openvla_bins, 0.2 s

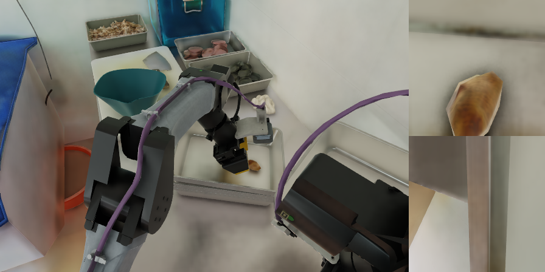R 192 163 374, 21 37 91, 59 -79 18, 10. L 96 51 669, 55 62 56, -6 70 -71, 56. Camera 595, 0 -70 -71

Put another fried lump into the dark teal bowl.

128 128 128 128 128 128 0 134 133 132 128 128 128 153
